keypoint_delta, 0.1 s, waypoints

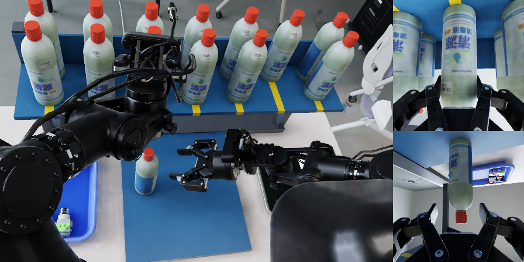R 86 803 444, -84 50 21, -25 -1 -97, 72. L 0 540 544, 1 49 87, -100 1 1, 58. Camera 994, 14 82 56, 99 -17 0

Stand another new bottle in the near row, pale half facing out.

R493505499503502506501502498 L498502500485500500515500500
